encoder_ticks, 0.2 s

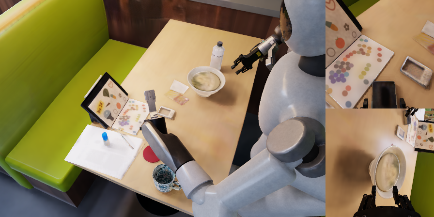R joints -73 29 62 -131 -16 -40 44, 221 -354 171, 60 43 -67, 67 18 72, 35. L joints -38 26 51 -81 -26 47 -23, 509 36 33, 39 -52 -76, -80 -60 0, 68. Camera 184 667 987, 25 -60 -76, -92 -39 0
1213,2375,2751,555,1870,1591,2545,35,1614,2346,2629,1128,1747,2586,1784,68

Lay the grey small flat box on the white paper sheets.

1213,2375,2751,555,1870,1591,2545,36,1606,2318,2640,1172,1756,2566,1786,69
